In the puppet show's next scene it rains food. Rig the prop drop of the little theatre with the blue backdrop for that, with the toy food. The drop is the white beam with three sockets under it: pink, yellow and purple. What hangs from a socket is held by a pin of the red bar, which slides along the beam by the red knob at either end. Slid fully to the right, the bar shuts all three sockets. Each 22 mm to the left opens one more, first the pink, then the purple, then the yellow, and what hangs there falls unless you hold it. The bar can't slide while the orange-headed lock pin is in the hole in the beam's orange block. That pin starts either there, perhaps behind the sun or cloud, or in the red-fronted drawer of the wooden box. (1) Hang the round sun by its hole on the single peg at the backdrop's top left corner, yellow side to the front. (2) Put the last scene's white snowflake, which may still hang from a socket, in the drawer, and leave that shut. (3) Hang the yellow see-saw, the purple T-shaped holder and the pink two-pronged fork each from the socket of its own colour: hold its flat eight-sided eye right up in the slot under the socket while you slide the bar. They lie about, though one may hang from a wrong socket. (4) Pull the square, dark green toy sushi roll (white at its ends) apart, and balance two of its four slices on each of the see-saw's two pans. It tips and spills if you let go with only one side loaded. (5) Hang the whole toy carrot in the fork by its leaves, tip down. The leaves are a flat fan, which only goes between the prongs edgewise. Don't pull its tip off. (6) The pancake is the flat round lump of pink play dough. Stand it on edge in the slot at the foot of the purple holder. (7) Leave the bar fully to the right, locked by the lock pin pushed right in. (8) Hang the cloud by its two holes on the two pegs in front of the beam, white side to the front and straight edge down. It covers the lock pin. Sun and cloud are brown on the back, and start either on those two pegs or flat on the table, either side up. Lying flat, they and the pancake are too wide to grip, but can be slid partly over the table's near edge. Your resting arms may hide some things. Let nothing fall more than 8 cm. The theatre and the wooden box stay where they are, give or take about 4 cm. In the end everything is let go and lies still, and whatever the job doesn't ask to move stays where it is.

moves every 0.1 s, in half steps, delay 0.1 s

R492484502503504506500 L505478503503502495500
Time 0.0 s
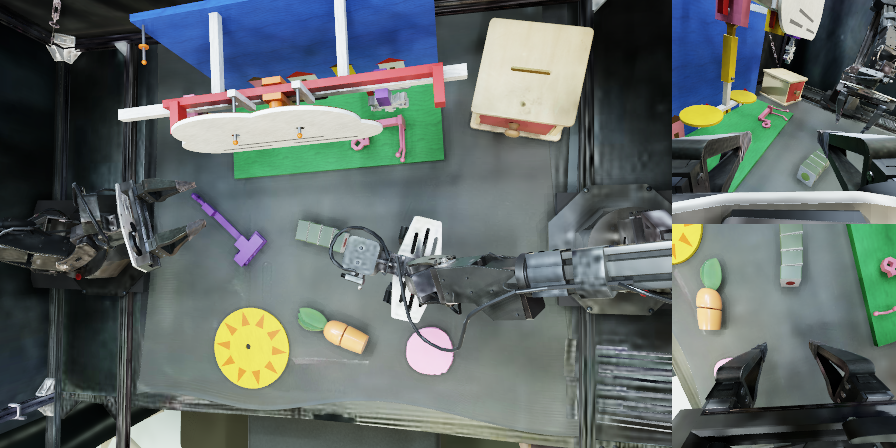C575 R475701242462592507525503597063 L400676266593515534463524590063

R485470505508508511500 L509456506504506491500
R477446508518514517500 L514414511511510482489
R467426508525516524500 L521380514516512477489
R463414509530518527500 L518356511521514473484
R461410511530518529500 L516348507524514475490
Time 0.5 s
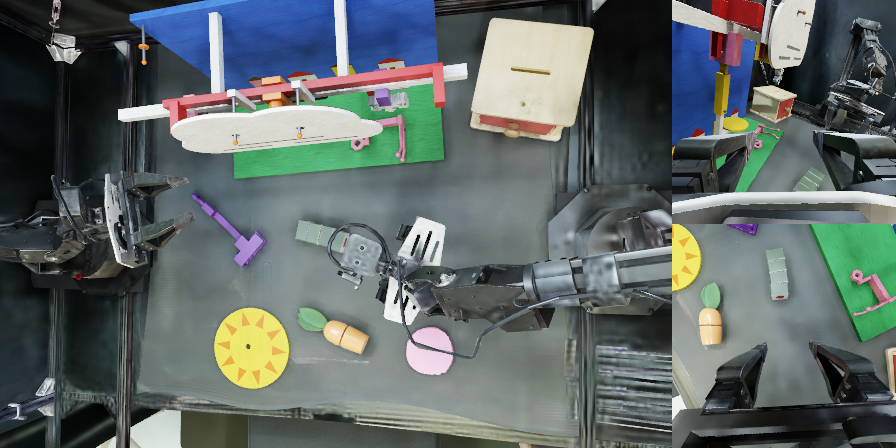C575 R472692245455586523539495592063 L402660268596503527473523593049

R467424508528516527500 L513364506524512479488
R471438508525514524500 L511382506523510483493
R475446507522512520500 L509394506524508485500
R480460502517508513500 L507420507520506490500
R476450505520512519500 L516420517520508490500
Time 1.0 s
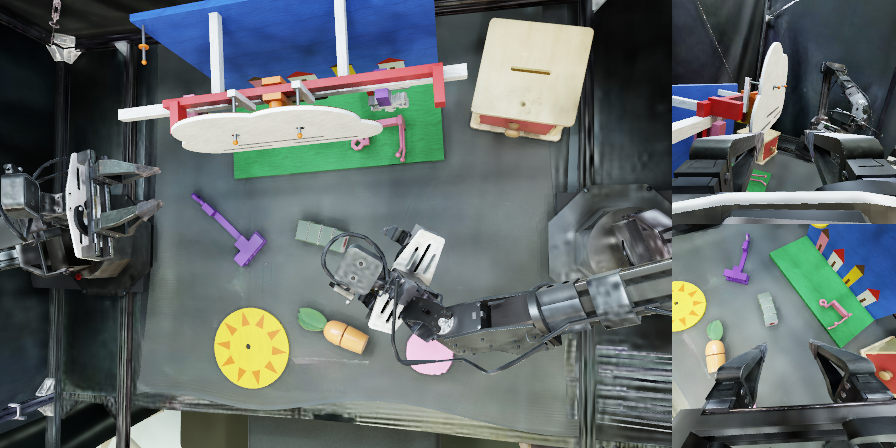C575 R468681248448574543551487585063 L405639269597489519482515597038

R482460501515508515500 L516434519515508493500
R478450500520512519500 L527424534519510492500
R474440505523516524500 L533426545521514494500
R473430505528522531500 L536426558519516494500
R474426505531522533500 L526446550514512497500
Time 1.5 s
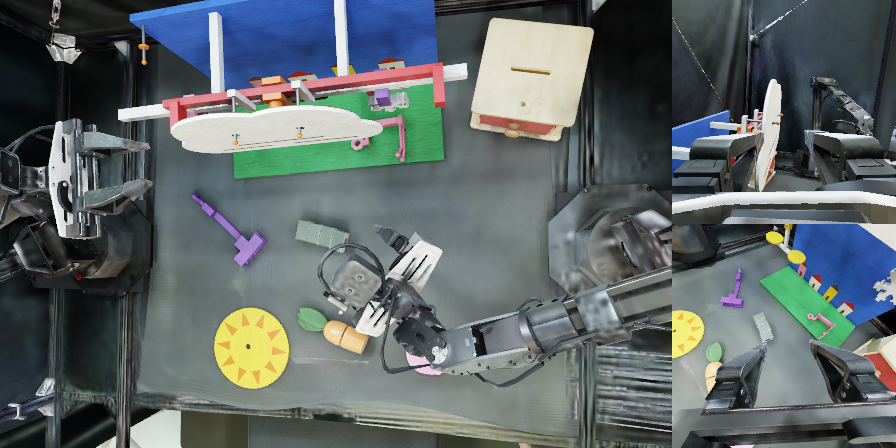C575 R465673250445561557562483577063 L410628275598484510491507599038

R476426505533520532500 L517458535511510496500
R476426505531520533500 L509474515506506497500
R476424505531522535500 L503484507
R478426502531522535500 L501484504
R480426502531522535500 L499484504
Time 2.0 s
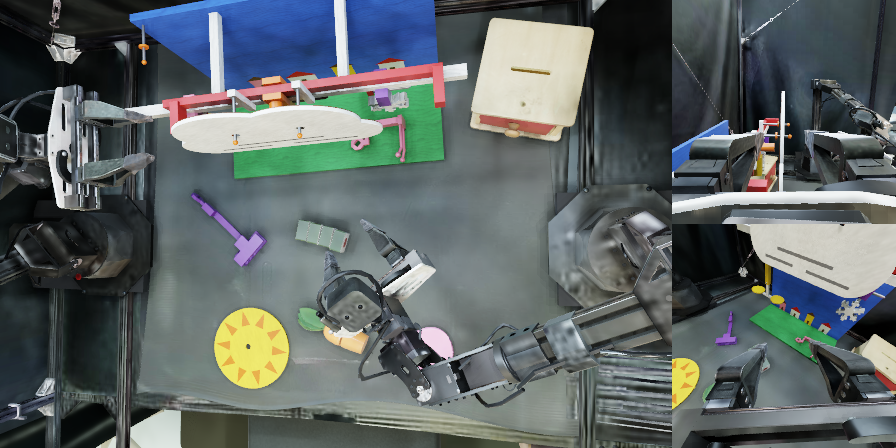C575 R461661253447534578578483560063 L413624281599484504496503600038

R482428503531522535500 L498482502
R484428503529522535500 L499482504
R486432503529520533500 L499482504
R488438502526518530500 L499482504
R491446504521516526500 L499482504
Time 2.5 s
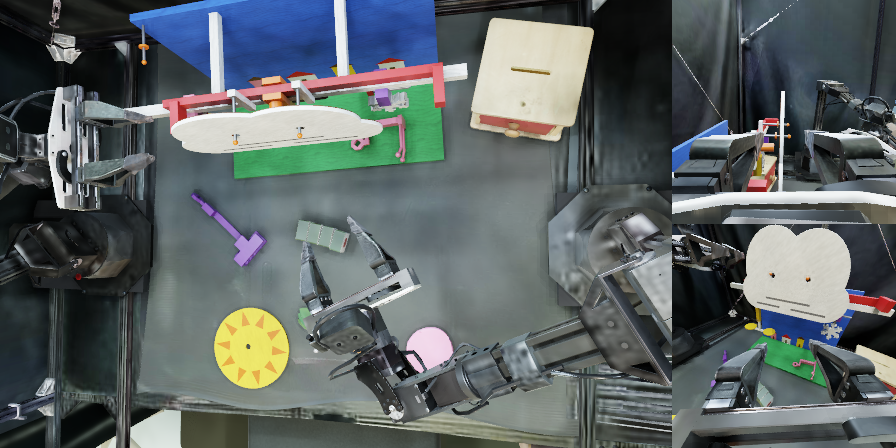C575 R457649254457506590590490543063 L413624281599484504497503600038

R493452505517514523500 L499482504
R495460505514510520500 L499482504
R496464503512508518500 L499484504
R496466501511508516500 L499490504
R498470500507506515500 L498494502
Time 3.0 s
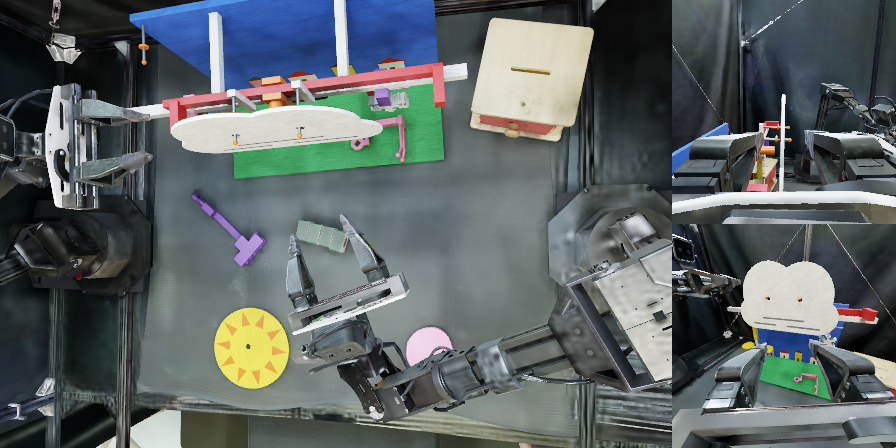C575 R456643256466490593594496534063 L413623281598483504496503600038

R498472498507506513500 L500494502
R498470500507506513500 L500494500
R500478500506504511500 L500494500
R502484500503502507500 L500496500
R502486498503500506500 L500496500
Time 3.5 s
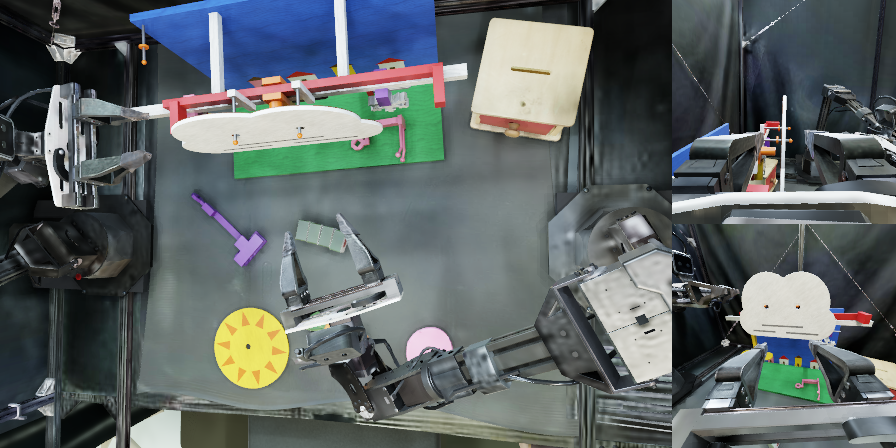C575 R455641256469486594595498531063 L413623281598483504496503600038

R502486498503500506500 L500496500
R502486498503500506500 L500496500
R502486500 L500496500
R502486498 L500496500
R502486500
R502486500
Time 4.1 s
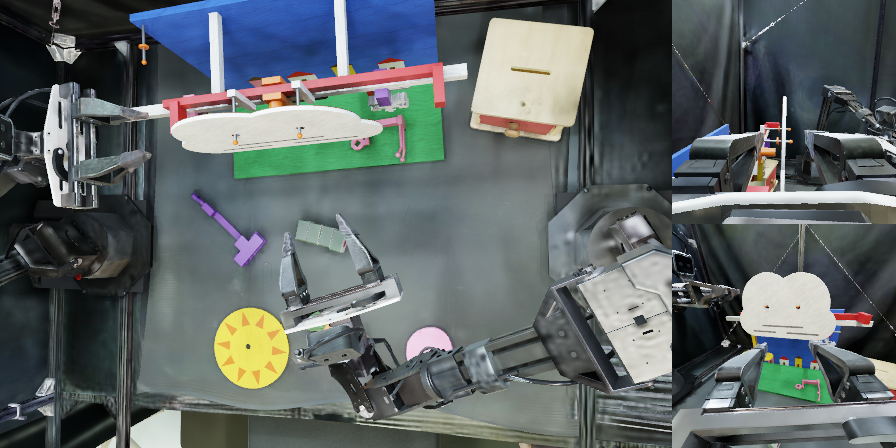C575 R455641256469486594595498531063 L413622281598483504496503600038

R502486500
R502486500
R502486500
R502488500
R502490500
R502492500
R502494500
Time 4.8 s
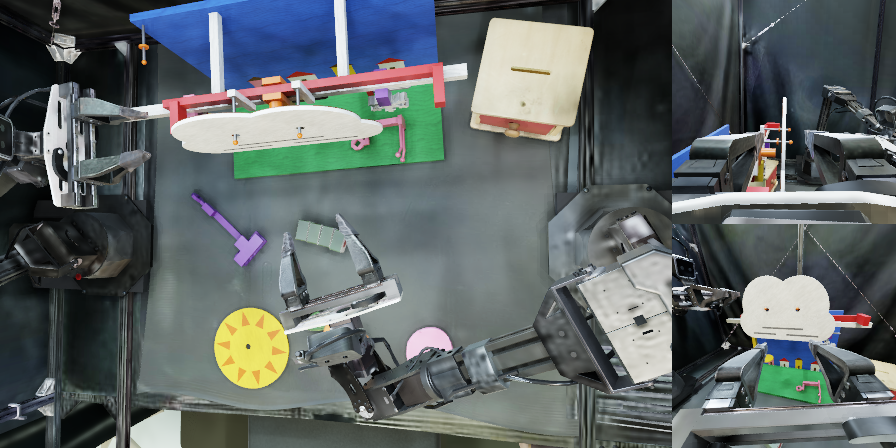C575 R456640256469484594595499531063 L413622281598483504496502600038

R500494500
hold
hold
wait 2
L511492496502500500500
L521484494506500499500
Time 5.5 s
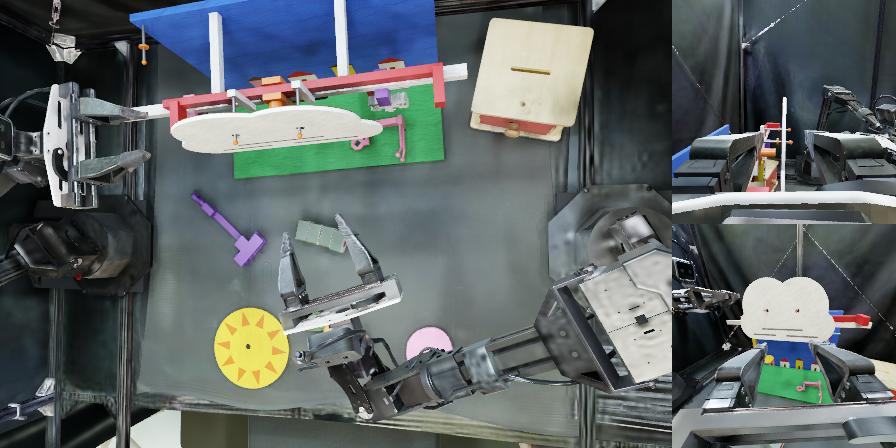C575 R456640256470484594595500531063 L413622282598482505496502600038

L533486490
L539490489504500499500
L541492492
L544492494
L544492498
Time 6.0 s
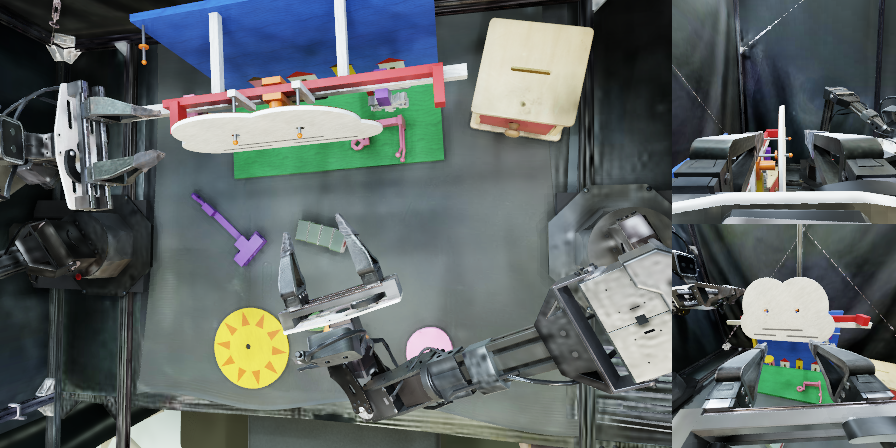C575 R456640256470484594595500531063 L420620281598482505495498600038

L544492498
L542490498
L536490497
L527492495
L523492494
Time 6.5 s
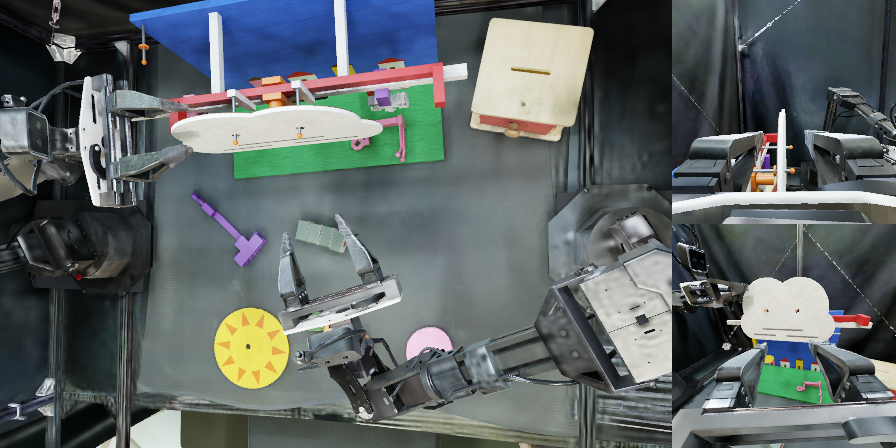C575 R456640256470484594595500531063 L429618281598482505494498600038

L519492494
L517492495
L513494493
L509502494
L503508493498502500500
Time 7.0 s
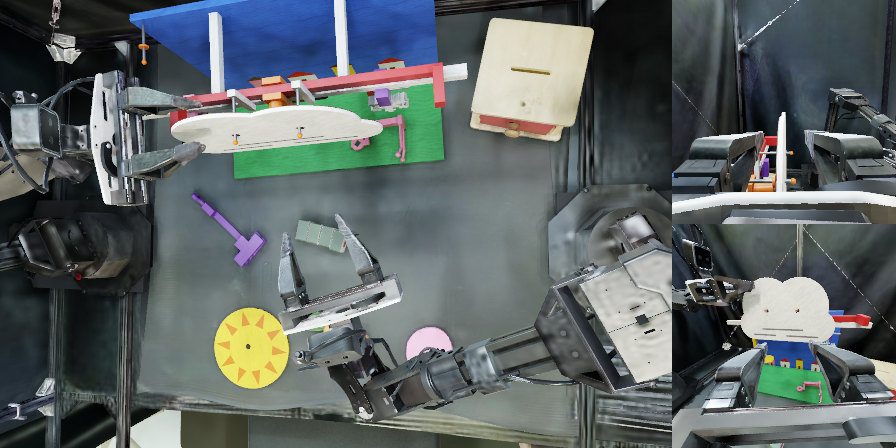C575 R456640256470484594595500531063 L433618282598482505494499600038

L501508494
L501506494
L500506492
L498504492
L498504492
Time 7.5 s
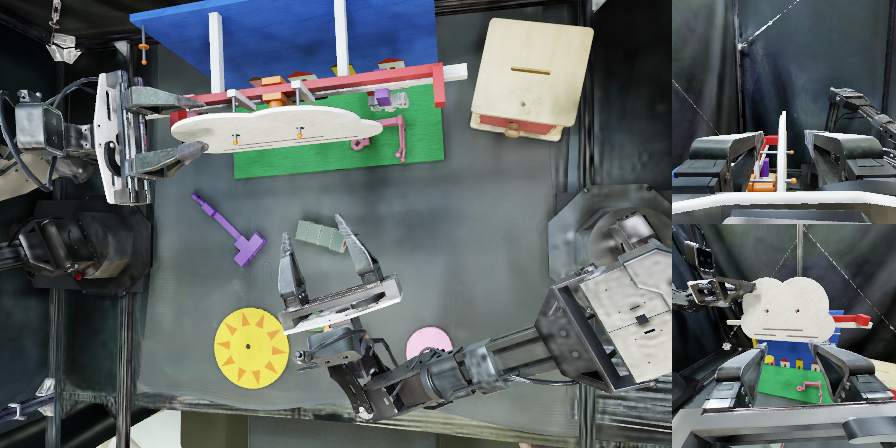C575 R456640256470484594595500531063 L433618282598482505494499600038

L498504492
L498504492
L498504492
L498504492
L498504492
L498504492
L498504492
L499504494
L497502494
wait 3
L500502500500500500463
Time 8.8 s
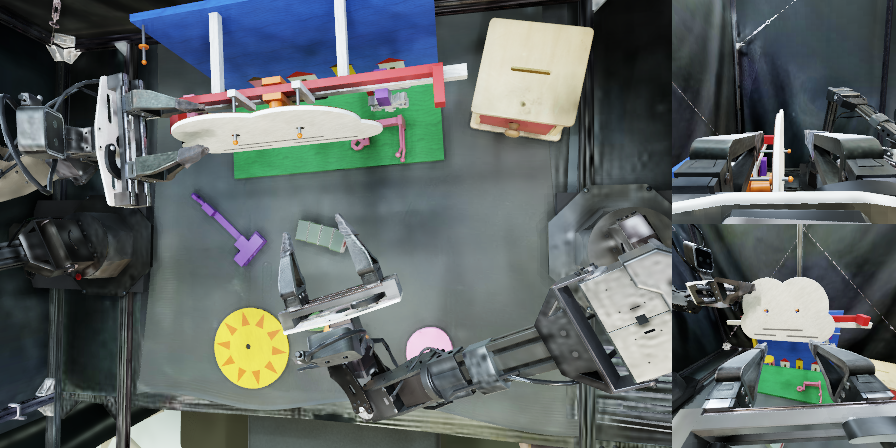C575 R456640256470484594595500531063 L433619281598482505495499600038

L500500498500500500463
L500500500500500500476
hold
hold
hold
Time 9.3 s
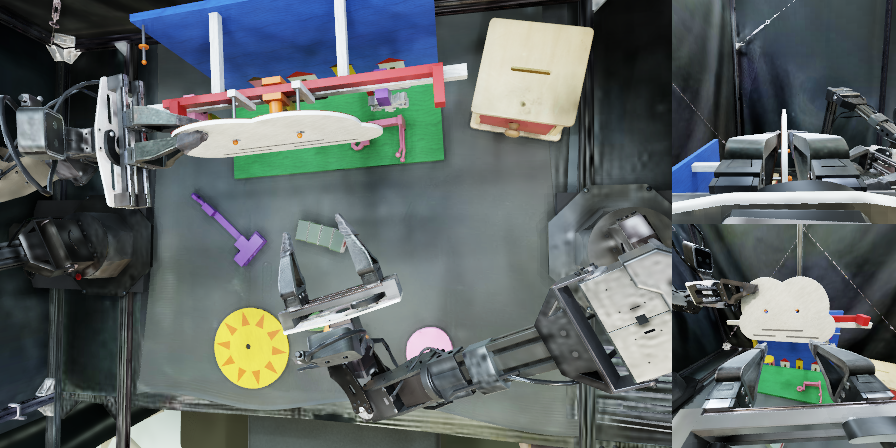C575 R456640256470484594595500531063 L433619281598482504495499600005

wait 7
L498498502
L497496505
L497494505
L499494504
L499494504
L499496504
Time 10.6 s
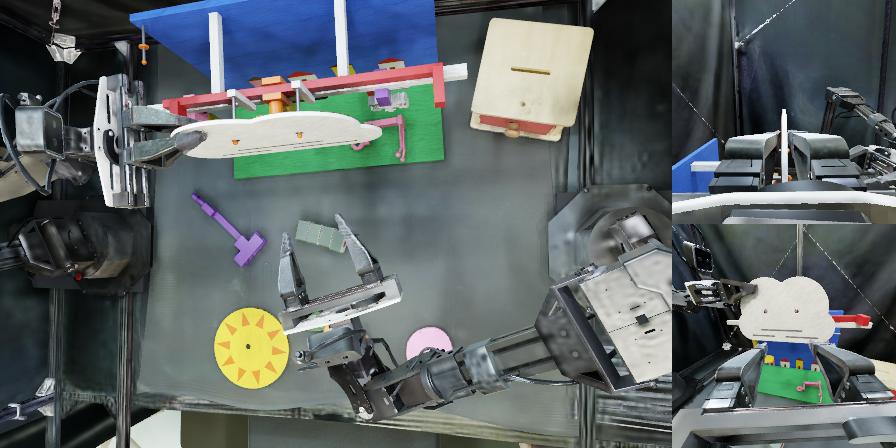C575 R456640256470484594595500531063 L433619281598483504496499600005

L499494504
L499494504
L499494504
L499494504
L500494502
L501496504
L501498504
L500496502
L500496502
L500496502
L500496502
L500496502
L500496502
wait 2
L499494506498502498497
L498492513
L498492511
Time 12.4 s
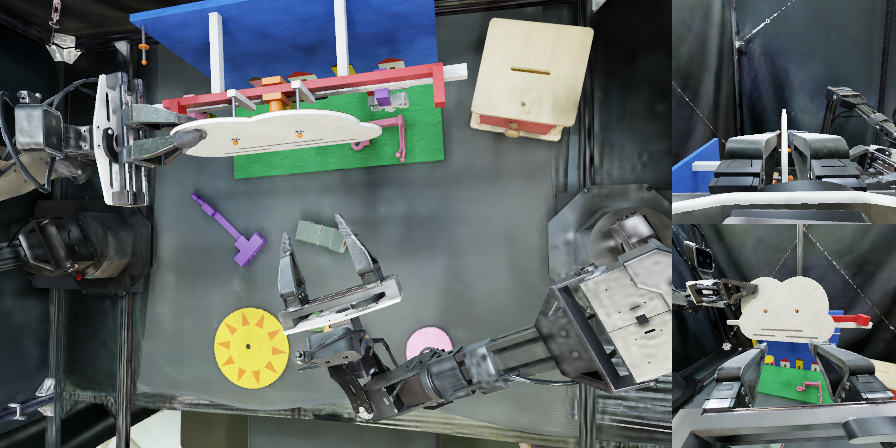C575 R456640256470484594595500531063 L433619282598483504496500600005

L501494504
L502494498
L501496496
L502498498
L502496498
L500494498
L500496498
L500496498
L499494496
L500494498
L501494496
L499494496
L500496498
L500494498
L500496490
L501496484
L501496485
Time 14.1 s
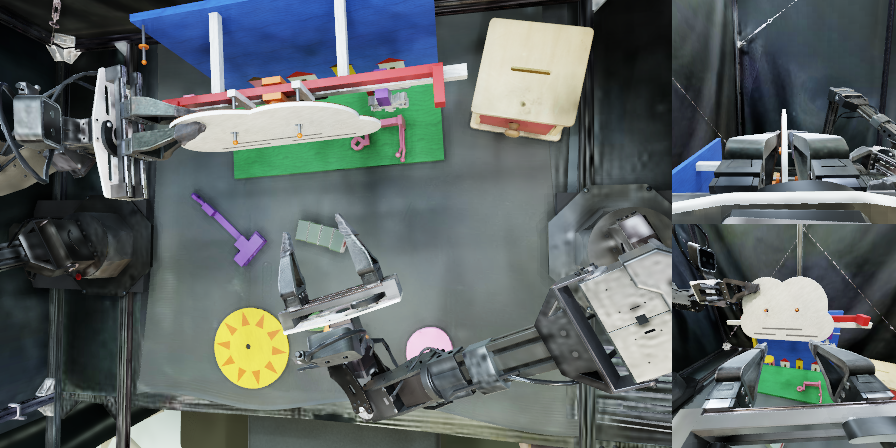C575 R456640256470484594595500531063 L433618283598483505495501600004

L500496480
L498498478
L497500476
L499502476
L499504476
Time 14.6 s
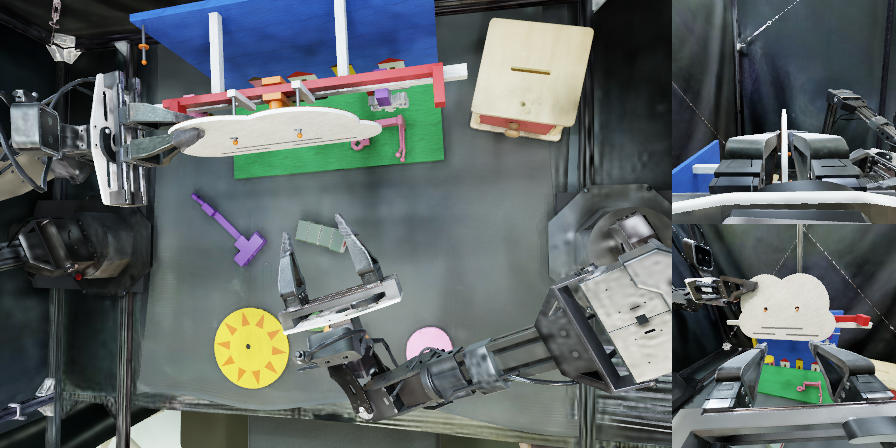C575 R456640256470484594595500531063 L433617281598482505495500600004

L498504480
L499504482
L497502486
L498502488
L498502488
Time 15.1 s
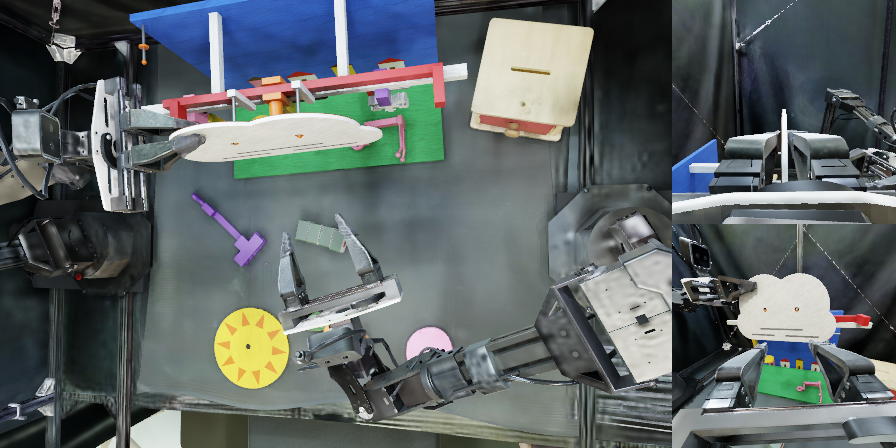C575 R456640256470484594595500531063 L433618280598483505495500600004

L498502488
L498502488
L498502488
L498502488
L498502488
L498502488
L498502492
L499500494
L499502496
L499502496
L499502496
L499502496
L499502496
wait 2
L501500484
L500502467
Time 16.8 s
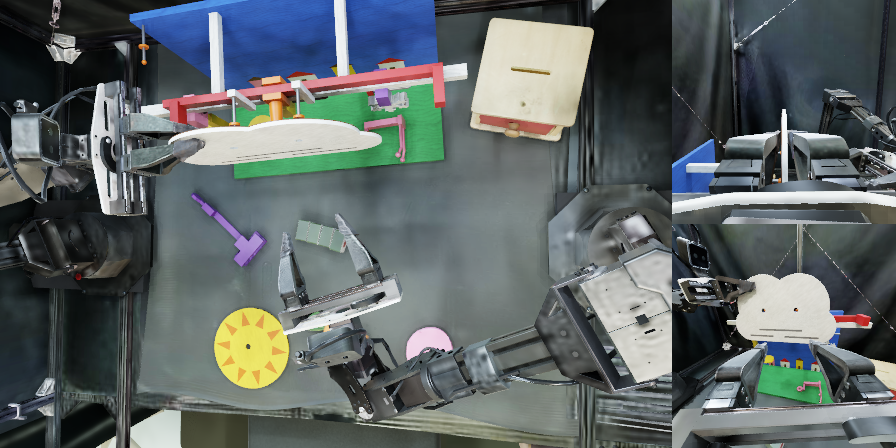C575 R456639256470484594595500531063 L433618278598482504496500600004

L498488458498504502497
L496472456499506504497
R484498503496500501500 L479450476502508508497
R469494506494500499500 L463432489502512510497
R469494506 L466440504505506507497
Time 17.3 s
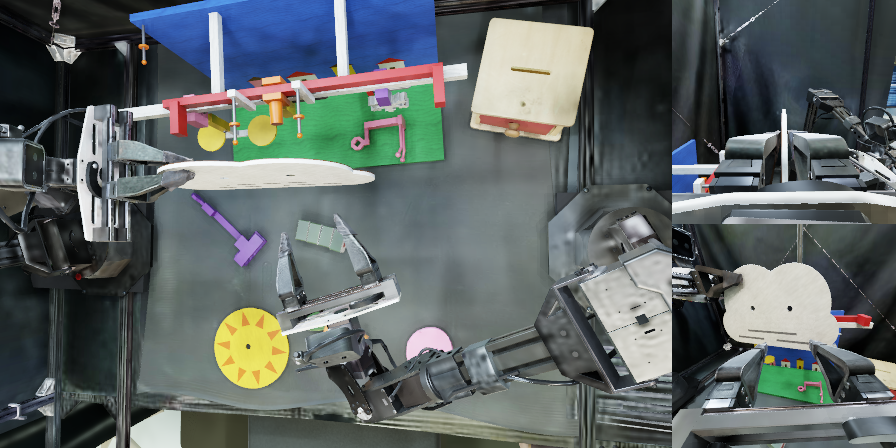C575 R454638256469485594595501531063 L430612268599487497504503600004

R453496511493502497500 L465442517510504510497
R437494512491502496500 L461438518507506513497
R424492519489502496500 L452428524505506513497
R448496514493502497500 L467450521508502509497
R445496513491500498500 L472452524507500513497
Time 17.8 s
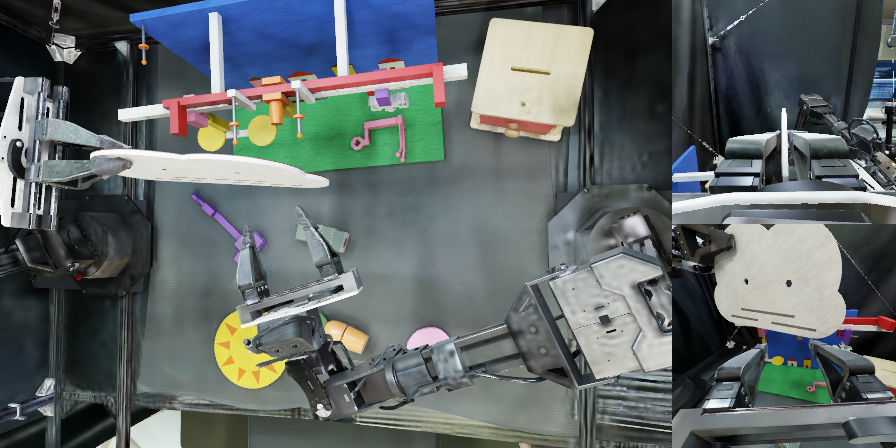C575 R443636259470491595595501530063 L421601271599494491509502600004

R434494515489500498500 L473442528503500516497
R420490517489500498500 L467432539504498520497
R419488524489502498500 L464436548506494521497
R417488524487500498500 L465438550506492523497
R419488522487498498500 L465438550508492523497
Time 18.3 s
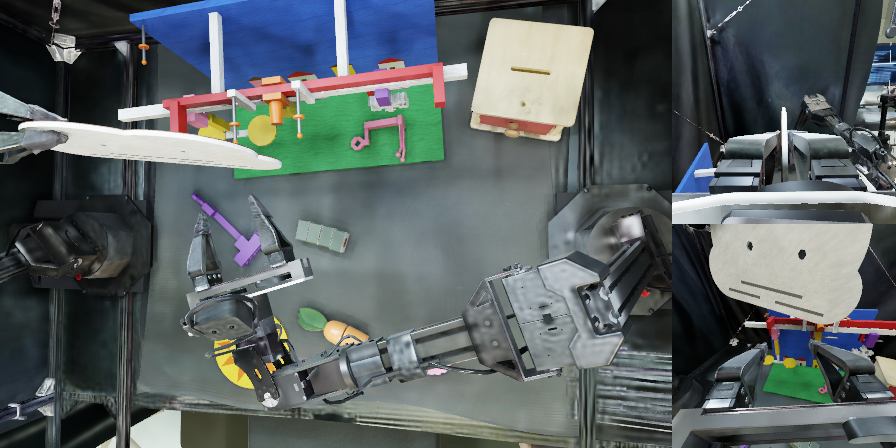C575 R428634262471498596596501529063 L413589275599508490510500599004

R419488524487498498500 L460450557511490526497
R420488528488498500500 L454464568512486532497
R447490520490498502500 L469480551508488523497
R466492513494498503500 L471506552508486521497
R475492507496498503500 L469526559509484525497
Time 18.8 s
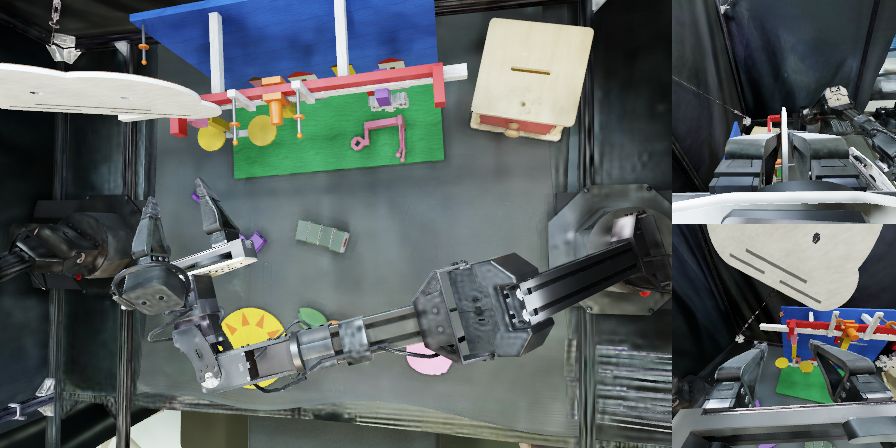C575 R413632268470506595595501530063 L404582286595530497505494600004

R480494504 L473522552506486521497
R488500502 L479536551504486520497
R494504501498498498500 L482552546504488520497
R494508501 L479566551502486522497
R496506501 L485554540501490516497
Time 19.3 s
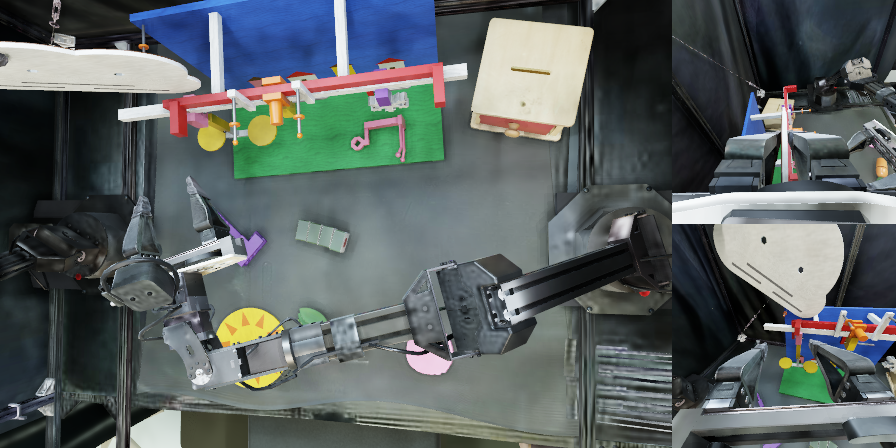C575 R410633267469507595595501531063 L398591295588546507498490599004

L486558535501492516497
L488568531499492518497
L488580533498492523497
L493556526499494515497
L500556522497496515497
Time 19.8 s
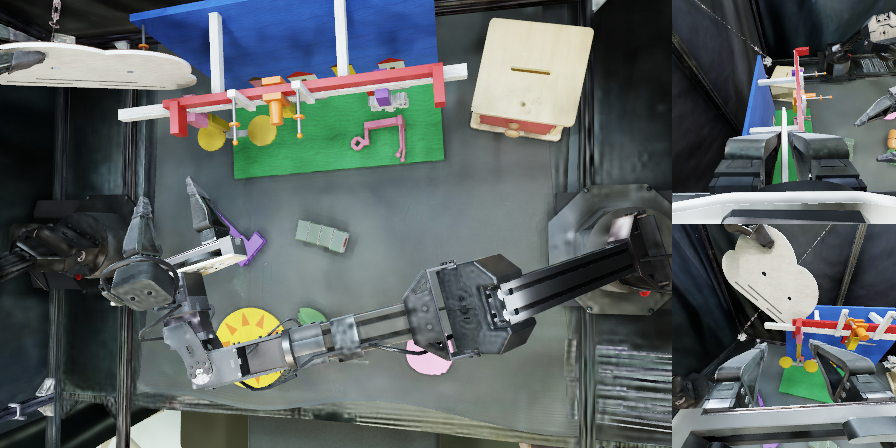C575 R410633267469508595595501531063 L395605300580559510495489599004

L502566522496496519497
L505582526492498524497
L506564521493498518497
L510566519492498520497
L514574518488496523497
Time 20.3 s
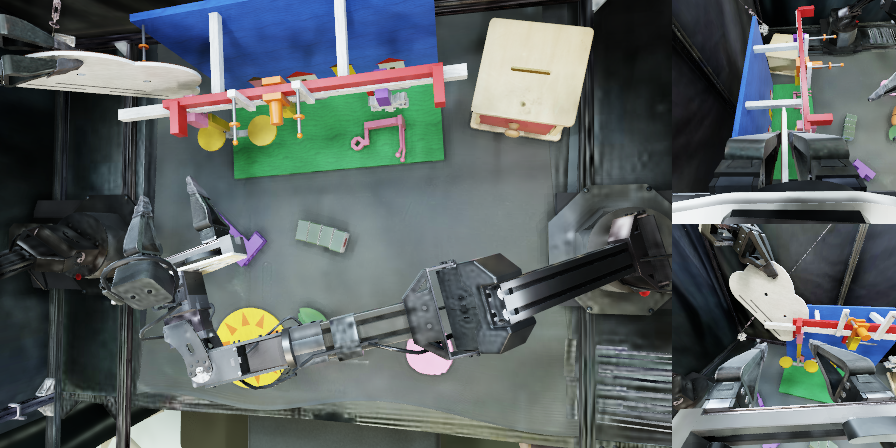C575 R410634268469508595595501531063 L394617303571569508496492600004

L517574515486496525497
L526566517486496523497
L532554518488496521497
L526532517493496516497
L526516519498498509497
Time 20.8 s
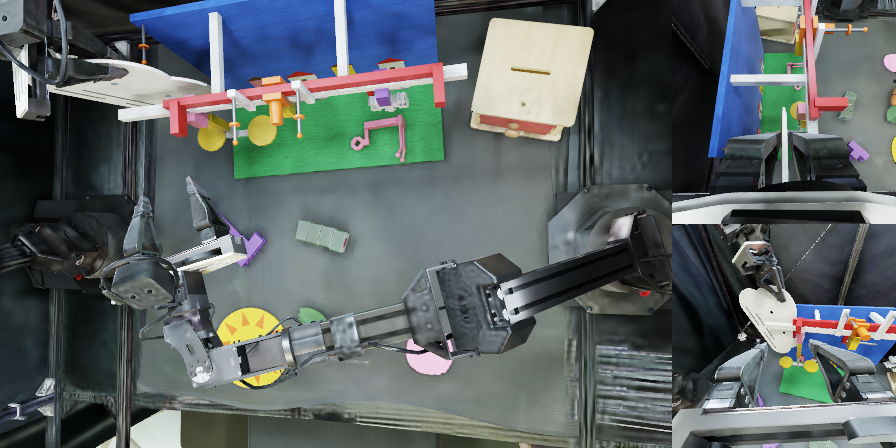C575 R410634268469508595595501531063 L399632305556583501496502600004

L527508523498496502497
L527506523
L525502522500496500497
L522498520
L520498519
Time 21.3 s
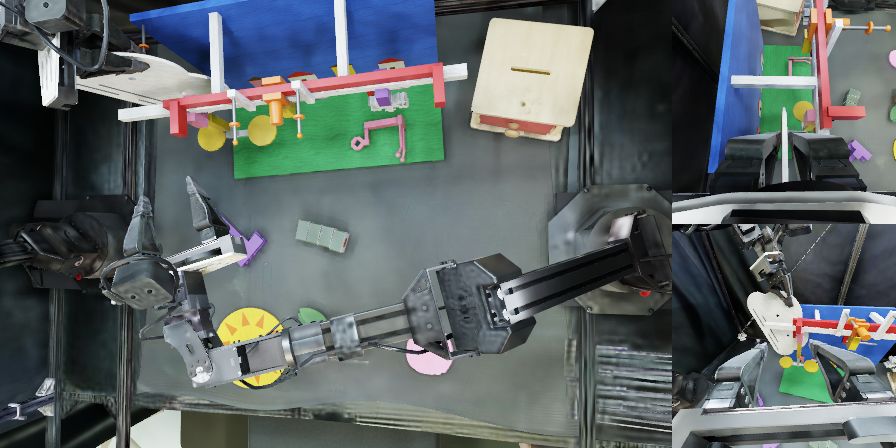C575 R410634268469508595595501531063 L402635308554584500495504600004

L518496517
L518496517
L513494516
L508496511
L505496507
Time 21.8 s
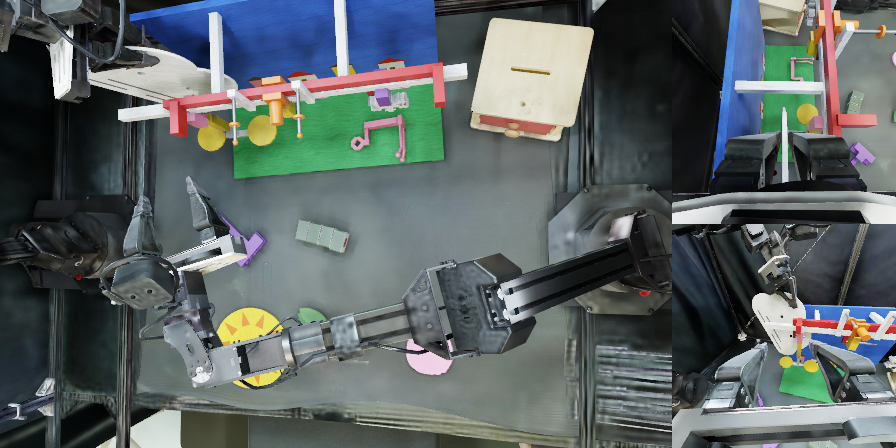C575 R410633268469508595595501531063 L405636310553585499495504600004

L505494507
L505494505
L503494506
L503494506
L505494505
L505494505
L503496504
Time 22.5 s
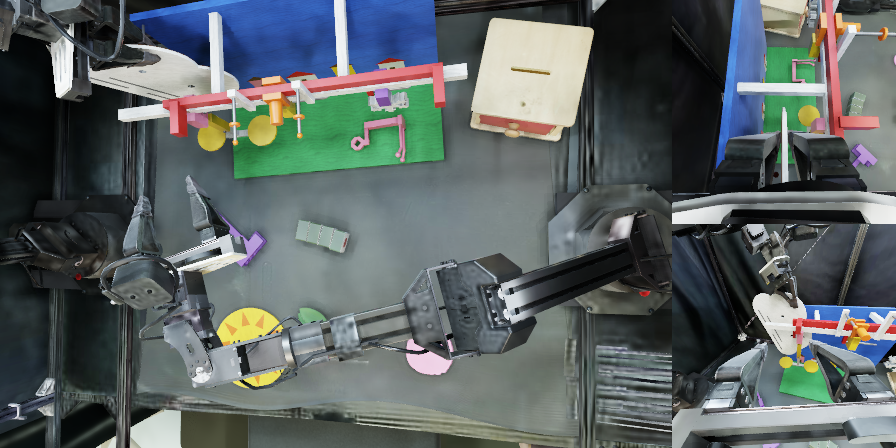C575 R410633268469508595595501531063 L405636310554584500495503600005

L503496504
L503496504
L503496504
L501496504
L501496504
L501496504
L501496504
L501496504
L502496502
L502496502
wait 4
L500500500498502498497
L504500499
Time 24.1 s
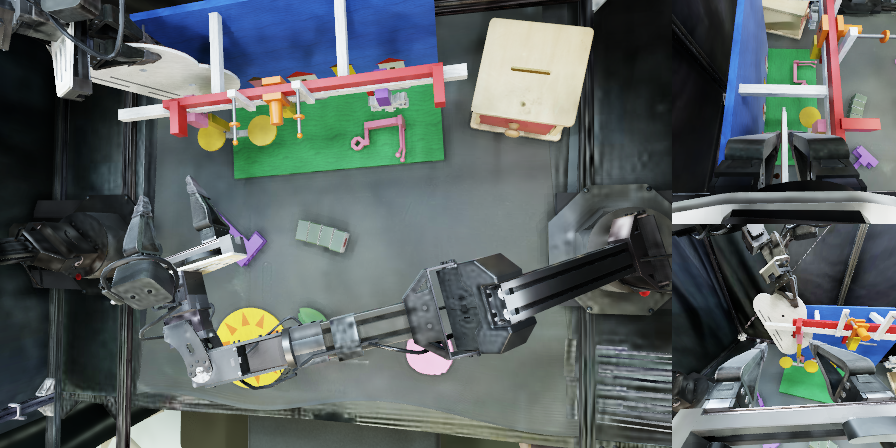C575 R410633268469508595595501531063 L406636310554584501494503600005

L502502500498504498497
L502504502
L500502500
hold
L496502503
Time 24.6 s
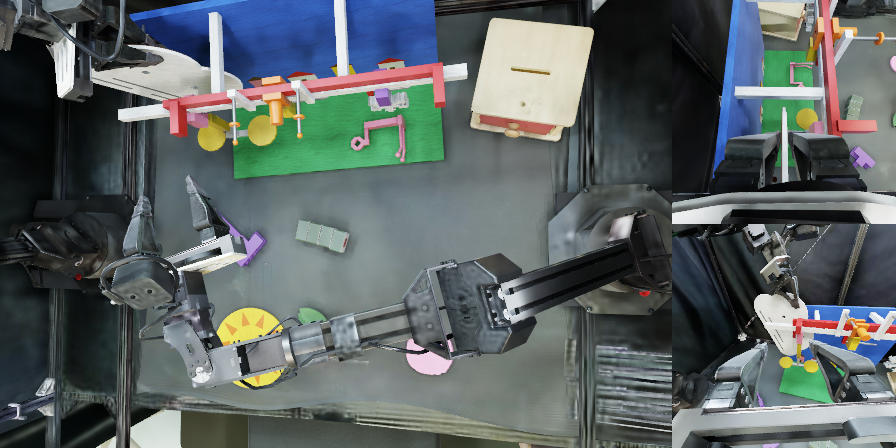C575 R410633268469508595595501531063 L406636310555584499496504600005

hold
hold
hold
hold
L498502502
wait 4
L498500500498502500497
L496496501
